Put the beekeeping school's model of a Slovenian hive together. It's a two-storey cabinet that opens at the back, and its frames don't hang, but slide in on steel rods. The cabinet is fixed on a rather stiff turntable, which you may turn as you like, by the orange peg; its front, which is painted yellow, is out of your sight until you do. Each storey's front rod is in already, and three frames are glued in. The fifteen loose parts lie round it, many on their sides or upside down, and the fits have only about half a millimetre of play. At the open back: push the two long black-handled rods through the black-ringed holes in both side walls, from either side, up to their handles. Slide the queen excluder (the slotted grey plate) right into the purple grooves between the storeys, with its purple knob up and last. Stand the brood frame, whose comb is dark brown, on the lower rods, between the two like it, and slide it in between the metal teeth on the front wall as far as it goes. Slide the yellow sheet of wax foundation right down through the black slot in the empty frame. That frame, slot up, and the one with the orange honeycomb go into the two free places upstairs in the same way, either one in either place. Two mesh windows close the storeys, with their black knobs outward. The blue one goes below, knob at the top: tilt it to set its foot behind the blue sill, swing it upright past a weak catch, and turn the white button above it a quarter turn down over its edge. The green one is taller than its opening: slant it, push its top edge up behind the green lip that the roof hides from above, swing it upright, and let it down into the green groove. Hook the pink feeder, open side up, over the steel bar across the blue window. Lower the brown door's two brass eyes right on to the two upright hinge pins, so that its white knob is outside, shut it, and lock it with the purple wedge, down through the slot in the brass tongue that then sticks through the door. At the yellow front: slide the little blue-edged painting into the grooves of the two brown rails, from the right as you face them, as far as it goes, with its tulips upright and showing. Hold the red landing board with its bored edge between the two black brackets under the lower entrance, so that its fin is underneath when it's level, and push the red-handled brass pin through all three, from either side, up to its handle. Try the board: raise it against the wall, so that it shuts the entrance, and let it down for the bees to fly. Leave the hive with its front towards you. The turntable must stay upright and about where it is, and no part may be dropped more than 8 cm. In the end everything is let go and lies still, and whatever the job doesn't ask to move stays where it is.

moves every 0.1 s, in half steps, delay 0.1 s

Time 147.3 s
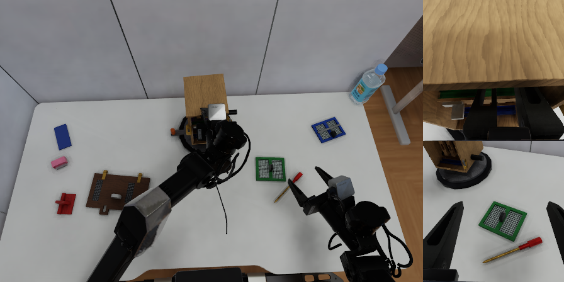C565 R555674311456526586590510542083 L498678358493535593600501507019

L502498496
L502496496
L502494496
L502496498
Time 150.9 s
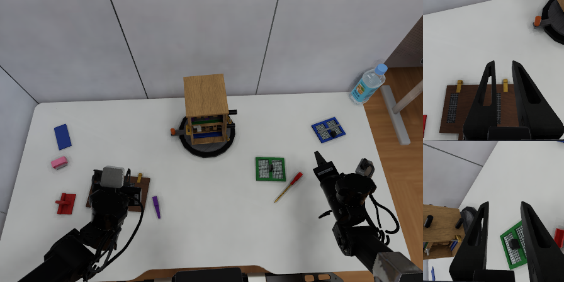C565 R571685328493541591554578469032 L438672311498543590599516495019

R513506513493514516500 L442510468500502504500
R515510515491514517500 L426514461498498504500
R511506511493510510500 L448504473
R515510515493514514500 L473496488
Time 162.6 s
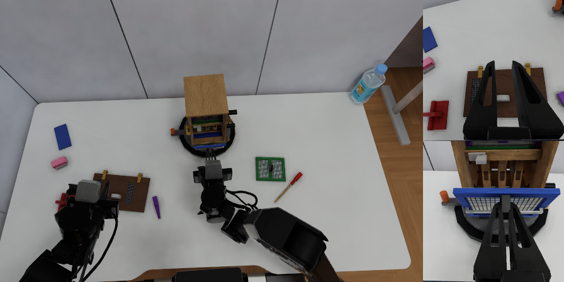C565 R495691335491509599600501509008 L427674305497544590598518494019

R497500510
R500500504
hold
hold
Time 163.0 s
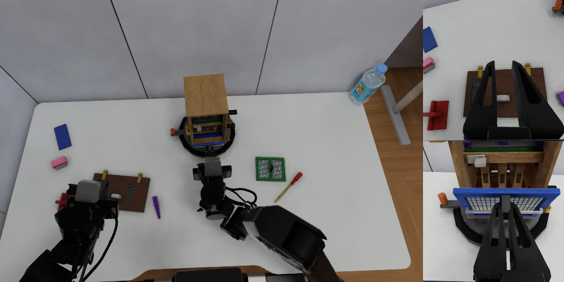C565 R494691337491510599600501509008 L427674305497544590598518494019

hold
R500502506500498498493
R499504512
R499504512
R499502512
R497500512
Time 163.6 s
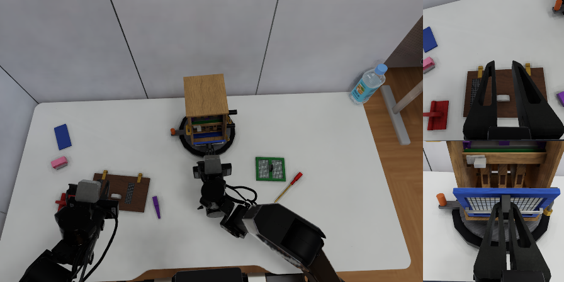C565 R494691339490509599599500510008 L427674305497544590598518494019

R499500512
R499500512
R499500514
R497500514
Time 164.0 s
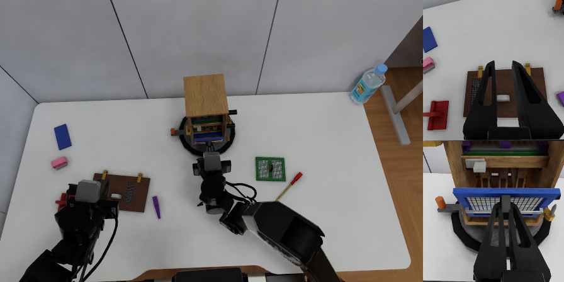C565 R494691341490509599599500510008 L427674305497544590598518494019

R499500514
R499502514
R499502512
R497502512
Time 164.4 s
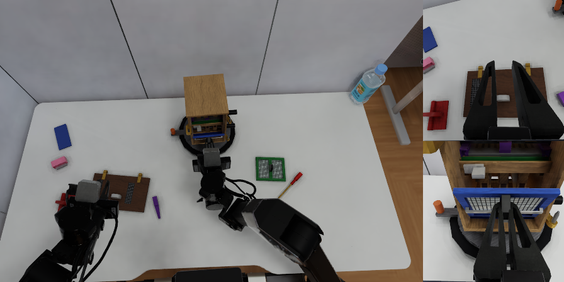C565 R494691344490509599599500510008 L427674305497544590598518494019

R497500514
R499500514
R500504506
R500510502
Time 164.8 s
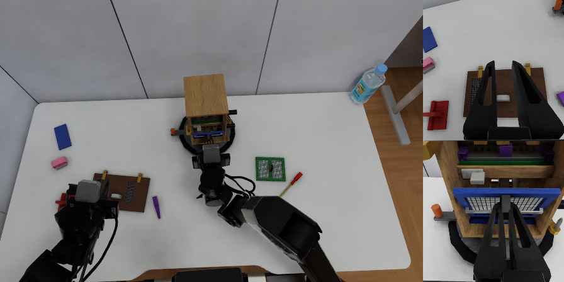C565 R493691346490509599599500510008 L427674305497544590598518494019

R500510502496500500493
R500508502492500499493
R500500506486500499493
R497498508478500499493
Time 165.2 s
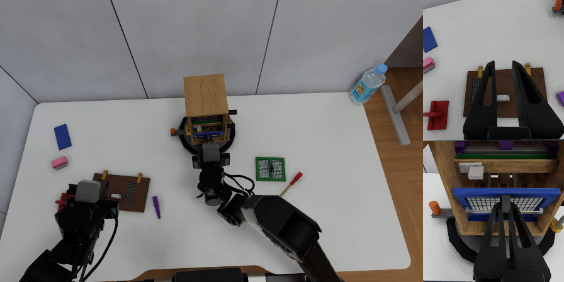C565 R493693347490515598599500510008 L427674305497544590598518494019

R497496510474500498493
R499494512476500496492
R499492512476498496492
R499494512476500498493
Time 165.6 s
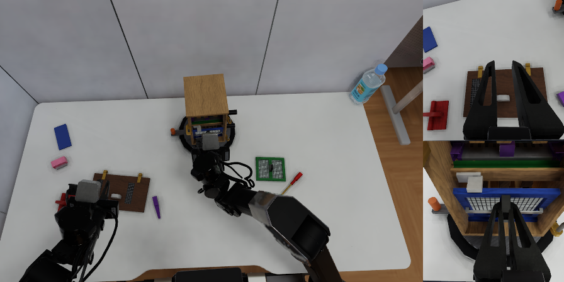C565 R493692349490532594599500510008 L427674305497544590598518494019

R497496512476500498493
R497498512476500496493
R497498512476500496493
R499498514476500496493
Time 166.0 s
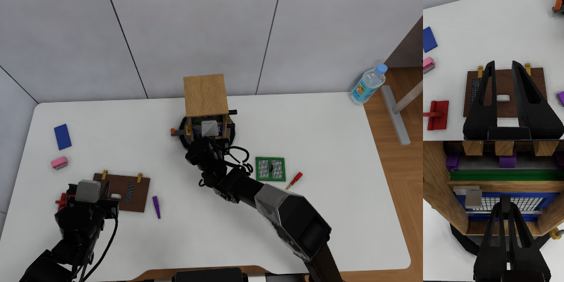C565 R493691351491548587599500510008 L427674305497544590598518494019

R499498508486500497493
hold
hold
hold
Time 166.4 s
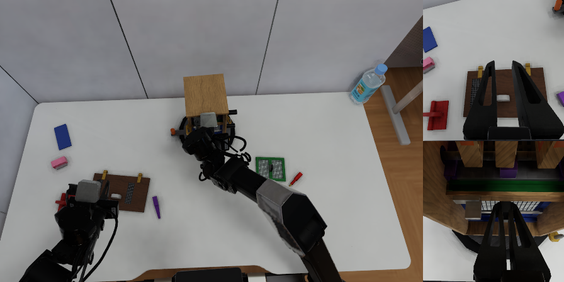C565 R493691352491553584599500511008 L427674305497544590598518494019

R498500500500500500514
R498502500500500500512
R500500500500500500509
R500502500
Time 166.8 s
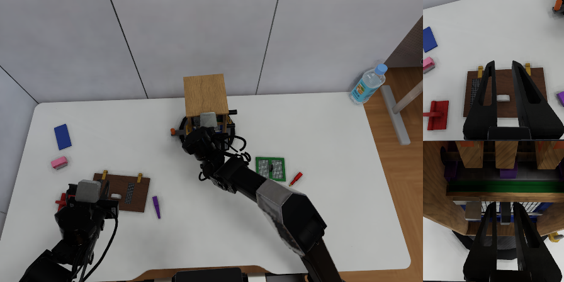C565 R493691352491553584599500511018 L427674305497544590598518494019

hold
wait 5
R499492480 L525508514503504514500
R501482460 L550516529504508530500
R498480464500496498500 L550522525500510524500
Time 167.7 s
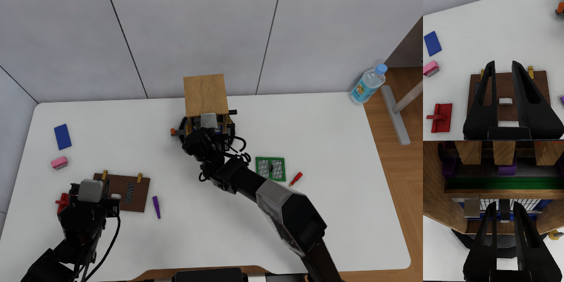C565 R493690349491553584599500510018 L432674308495541591595529493019

R518472463504496502500 L550524525500508524500
R541472459508498507500 L552514531504506530500
R538478464506498506500 L548514525503508522500
R546478469507498509500 L544518525501506520500
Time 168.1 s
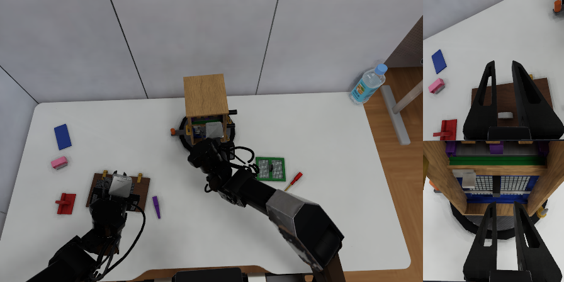C565 R498686343489550586599502512018 L439677312492538592589544490019

R556484468511498509500 L540512525504504524500
R573490463511498509500 L548512527504506526500
R571484462511496511500 L550518527502506526500
R573486463511498511500 L550518527504506526500
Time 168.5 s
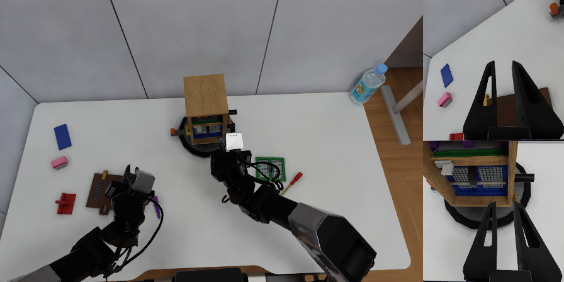C565 R509684336483542589599509515018 L446677317488532594580559490019

R571486462511498511500 L548518527504506524500
R571488462511496511500 L548518527502506524500
R571486462511498511500 L548516527502506526500
R571486462511498511500 L548516527504506526500
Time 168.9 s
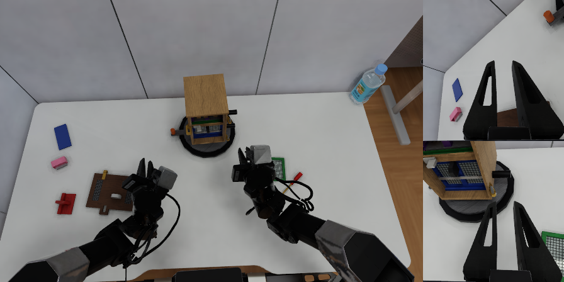C565 R521681330478534592597515518018 L454679322487526596568573490019

R569486462511498511500 L546518527504506526500
R571486462511498511500 L546520527504504524500
R569486462511498511500 L546518525504504524500
R571486462513500511500 L548520525504506526500
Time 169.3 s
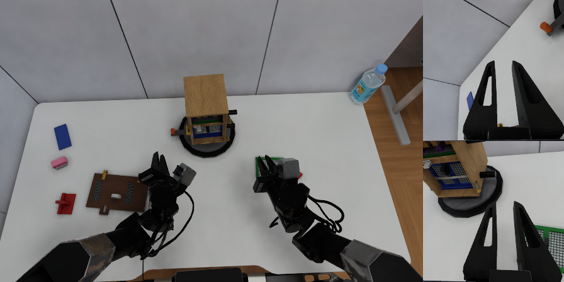C565 R535678322472523593595523523018 L463680328486518597551585491019

R571486462513498511500 L548518527504506526500
R570488464511498509500 L548520527504504524500
R572486465513500509500 L548520525504504524500
R573484463513500511500 L548520525504506524500
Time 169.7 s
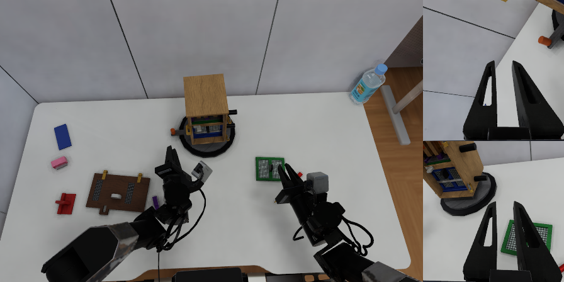C565 R546676316468514594592527528018 L470682332486513598537593493019

R573488463511502511500 L546518525504506524500
R547490479508504507500 L548520527504504526500
R522498493 L548520525504504524500
R504500498 L545520523503506520500
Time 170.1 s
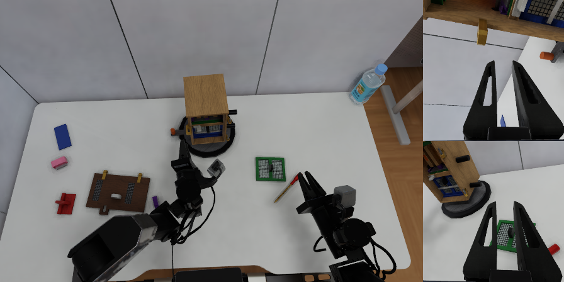C565 R555674311468508594591530529018 L479683337487506599519598496019

L531516514501504514500
L523510514503502512500
L523506514503502512500
L521508511501502510500
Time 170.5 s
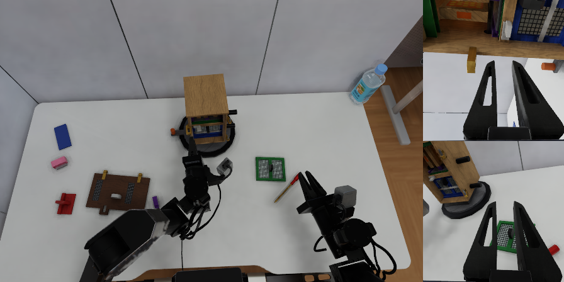C565 R555674311468508594591530529018 L483685341488503599508600498019

L519508509501504508500
L519506509503504508500
L517504509503502508500
L515506509501502508500
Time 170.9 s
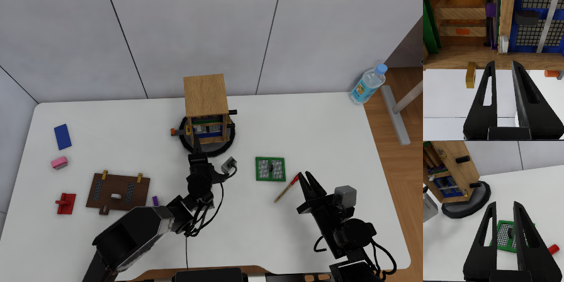C565 R555674311468508594591530529018 L486685342489501599502600499019

L514506507502502506500
L510504505
L506502502
hold
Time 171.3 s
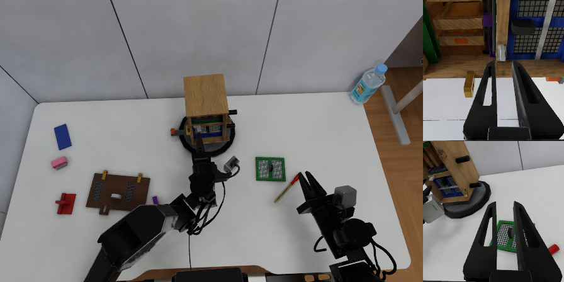C565 R555674311468508594591530529018 L487686343490500599500600500019

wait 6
L497502510
L493500520500498498500
L488500523
L487502519
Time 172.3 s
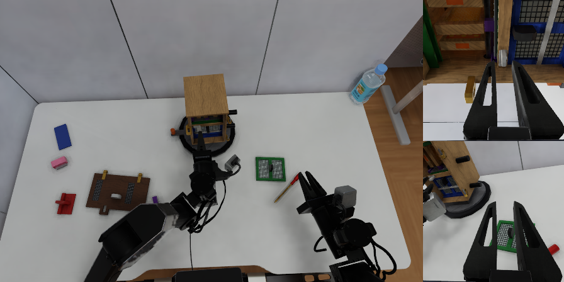C565 R555674311468508594591530529018 L487686345490500600500600500019

L491502515
L495502516
L495502518
L495502518
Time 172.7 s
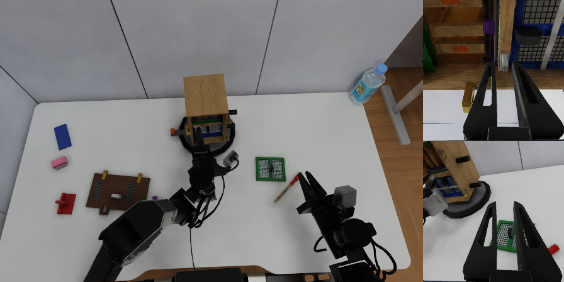C565 R555674311468508594591530529018 L487686349490500599500600500019

L499502510498500500481
L502502502498500500481
L502500498500500500495
hold
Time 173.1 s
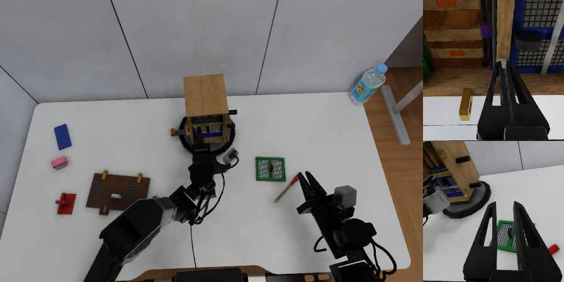C565 R555674311468508594591530529018 L487686349490500599500600500004

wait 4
L498500500505500452496
L498500500510500408496
L498500500511500396496
L500498500511500394496
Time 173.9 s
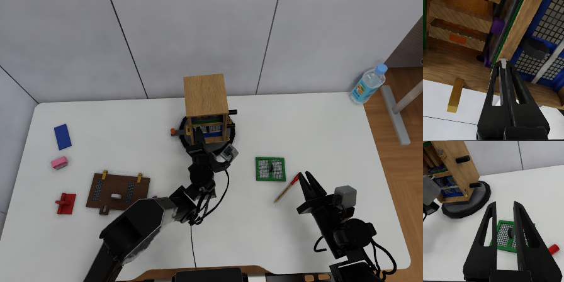C565 R555674311468508594591530529018 L487686349490500599552585505004

L500498500511500396496
L498500500511500396496
L498500500511500396496
L500498500511500396496
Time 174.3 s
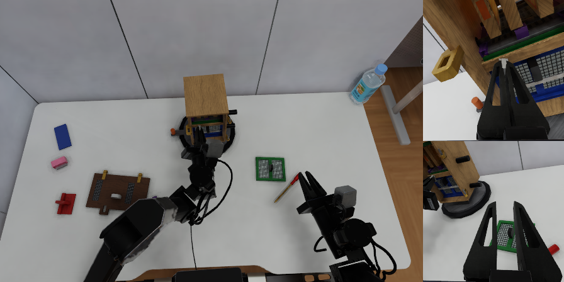C565 R555674311468508594591530529018 L487686349490500599597522510004

L500498500506500442496
L498500500501500488496
L498500500500500498514
L498498500500500498512
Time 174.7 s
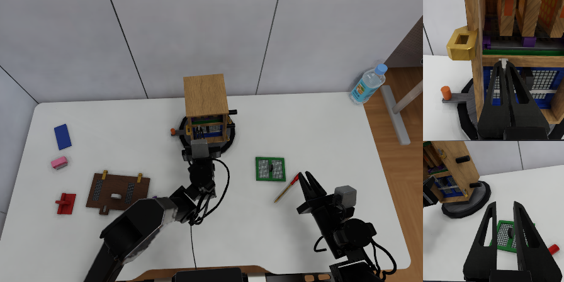C565 R555674311468508594591530529018 L487686349490500599599497510011

L500498500500500500508
hold
hold
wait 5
R493510508486500495513 L500496470
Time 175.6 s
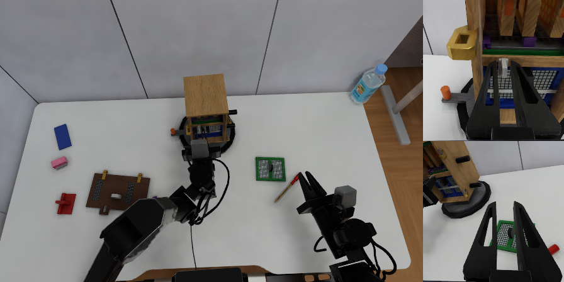C565 R555674311468508594591530529018 L487686349490500599599497510015

R487520517475500490513 L498490442
R487502515484500493507 L501488448502504498500
R487500511488500495500 L479482461500508498500
R489512511482500493500 L448486463498508500500
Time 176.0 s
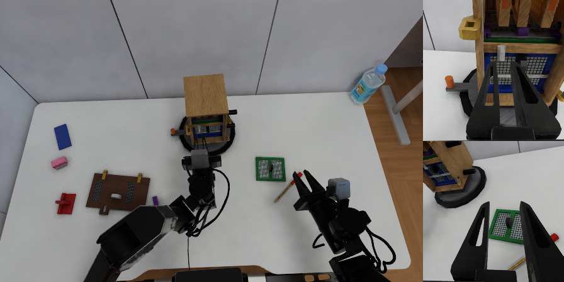C565 R554678313470524592593529523031 L486686341493501600600497507015

R489516515478500493500 L431480457498508500500
R493506512486502495500 L452478473
R491508511486502495500 L452478473500504498500
R489514511482500495500 L444480466500508498500
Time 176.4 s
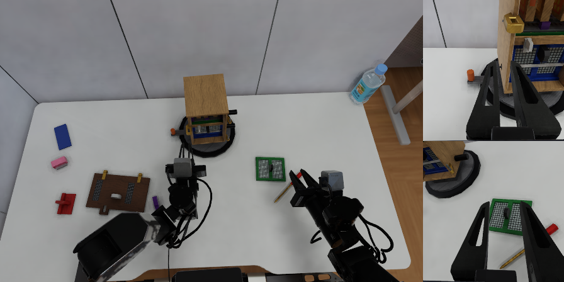C565 R552681315472536589594528519031 L477684334498502600600498502015

R489516515480500493500 L430482461498508500500
R493508512486500495500 L448478473
R491508511486500495500 L448478473500504498500
R489514511482502493500 L442480464500508498500
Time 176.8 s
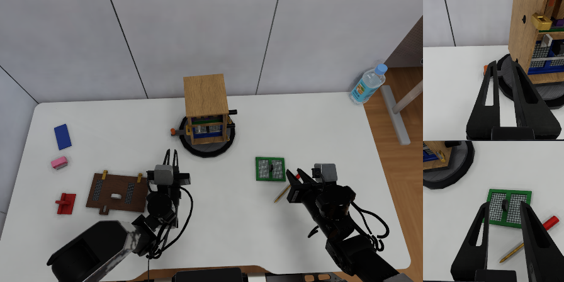C565 R551684316474548584595526515031 L467682328504504600600498496015

R489516515478502493500 L428480459500506500500
R491510511486500495500 L448478471
R491510513486500495500 L448478473500504498500
R491516511480500493500 L442480466498508500500
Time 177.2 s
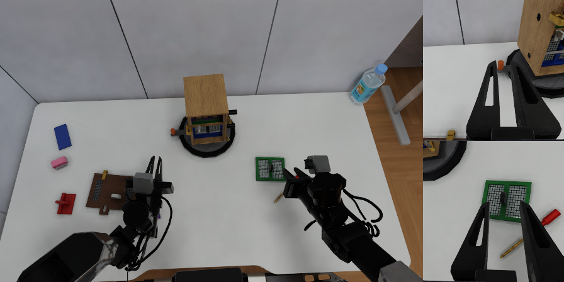C565 R550688318477561576597523511031 L456680322510507599599500490015

R489516515478502493500 L426478459498506500500
R491510511486502495500 L448478471
R491510511486500495500 L446478470502504498500
R491516511482500493500 L442484464500508500500
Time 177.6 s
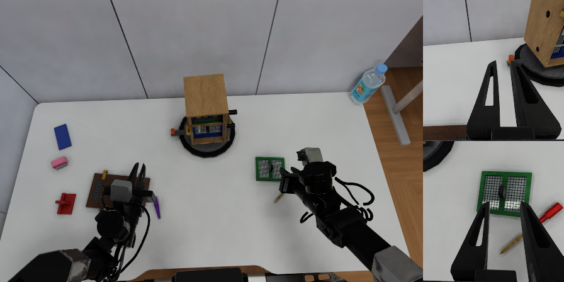C565 R549691320480570569598520507031 L448678317516508598599500484015

R489518517480502493500 L425480457500506500500
R491514511486500495500 L446476468
R491512511486500495500 L444476470504500500500
R491514511480502493500 L442480464500506500500
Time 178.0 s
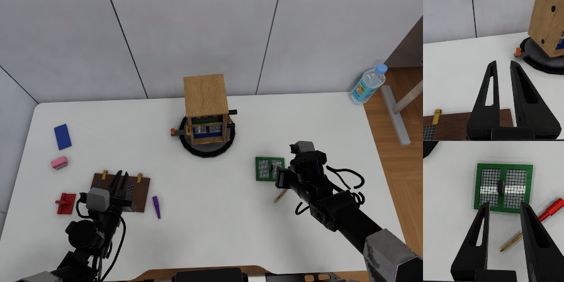C565 R548694321484578560598517504031 L438676310521510597598500479015

R489516515480500493500 L430480461500504500500
R491514513486500495500 L444474470
R489518515480500493500 L465482484506496500500
R487524517471502490500 L486492493
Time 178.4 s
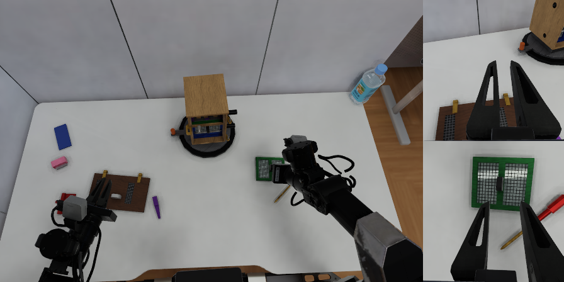C565 R547697323488586549599513501031 L429673305524509597597500476015

R487518517480502493500 L496500498
R489518515482500493500
R489516511480500493500
R487518517480500493500
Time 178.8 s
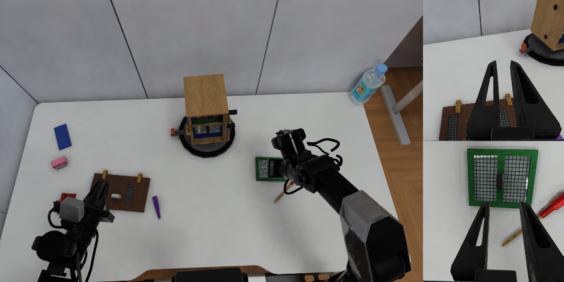C565 R545701325494593535600507498031 L428673305524509597597500476015

R491514511486500495500
R493510510490500497500
R495508508488502495500
R493512510486502495500
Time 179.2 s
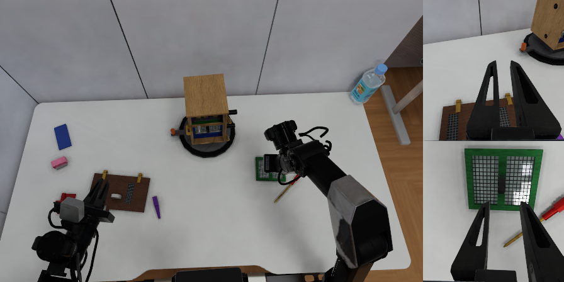C565 R544703327497597526600504497031 L428673305524509597597500476015

R493516512486500495500
R493514510486500495500
R495508508492500497500
R496504506
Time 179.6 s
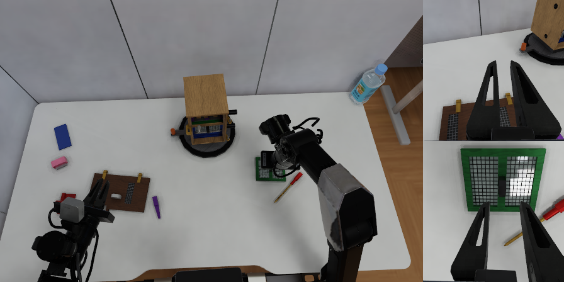C565 R543706328501599517600500496031 L428673305524509597597500476015

hold
hold
hold
hold
hold
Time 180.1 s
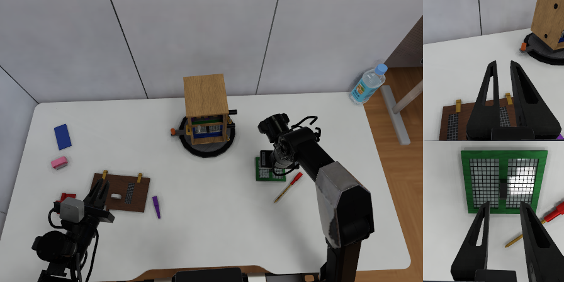C565 R543706328501599517600500496031 L428673305524509597597500476015

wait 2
R502520500500500500492
R504540500500500500492
R506544498
R506538498
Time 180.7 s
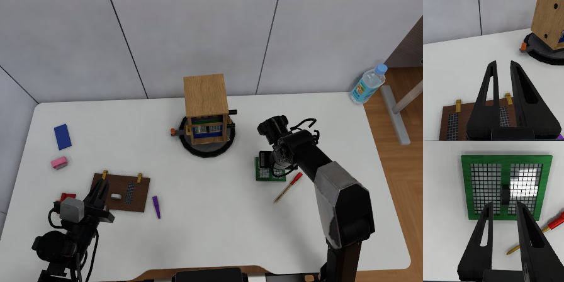C565 R543711329500598518600500496024 L428673305524509597597500476015

R506532502
R506528502
R504518500498500500476
R504508500498500500476
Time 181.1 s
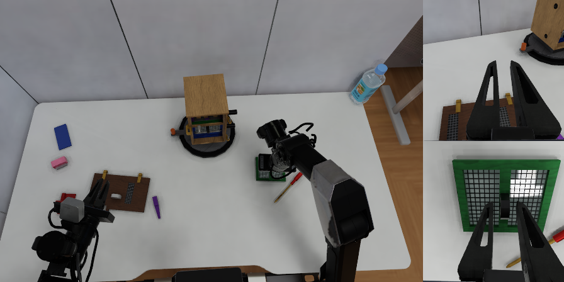C565 R543715329500598517600500496010 L428673305524509597597500476015

R502504502500500500490
R502502500500500500493
R502502500500500500493
R502502502500500500493
R502494502
R502484504
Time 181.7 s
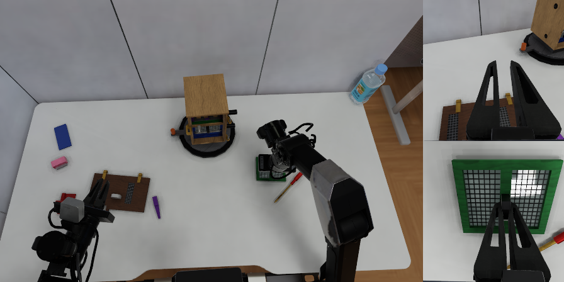C565 R544715329500599517600500496008 L428673305524509597597500476015

R500468502
R496456502
R494468502
R496484502
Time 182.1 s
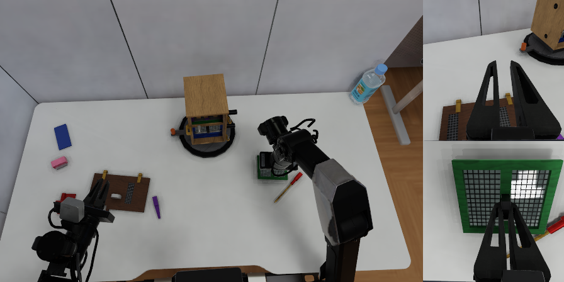C565 R544710329500599517600500496008 L428673305524509597597500476015

R498496500
hold
R498496498
R498496498
hold
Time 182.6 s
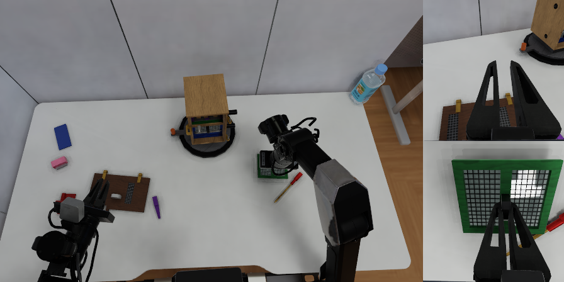C565 R543709329500599517600500496008 L428673305524509597597500476015

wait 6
R480476501514498501493
R460450501528498500493
R442442502538494502493
R436454502540492503493
